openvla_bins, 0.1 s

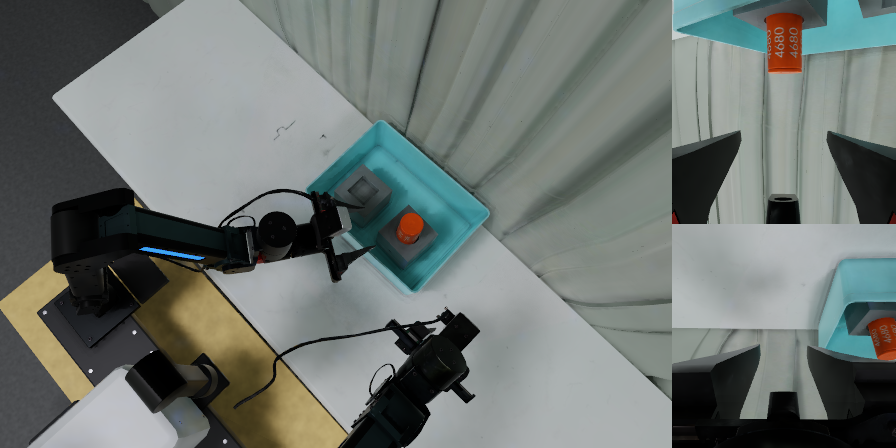R 183 206 878, 45 -19 87, -70 -68 21, 41. L 51 9 933, 94 -17 29, -25 -93 27, 74. Camera 1101, 0 -30 -96

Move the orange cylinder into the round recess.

done
